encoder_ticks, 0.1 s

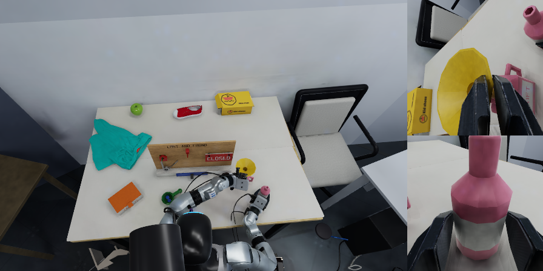R joints -3 -41 21 2 45 -21 -49, 293 -342 37, 80 -58 -12, -59 -81 0, 47. L joints -96 -4 -63 43 -15 20 -21, 336 -237 168, 35 -81 -46, -71 9 -70, 7. Camera -82 -23 1177, 55 -2 -84, -5 -100 -1
2010,1577,2292,2072,2565,1811,1488,47,953,2006,1333,2532,1879,2271,1810,7

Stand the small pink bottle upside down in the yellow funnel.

2009,1576,2290,2074,2568,1812,1487,34,953,2006,1333,2532,1879,2271,1810,0
